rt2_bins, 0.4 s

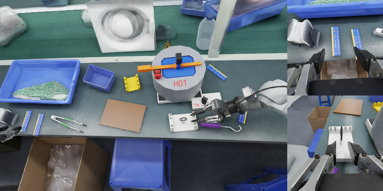R 435 -48 50, -12 86 -50, 99 14 -1, 27. L 352 727 72, 60 1 -80, 3 -100 0, 60. Camera 141 34 850, 44 15 -89, 8 -99 -12

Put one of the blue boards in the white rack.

0 128 128 128 128 128 128 183 127 132 124 129 129 130 103
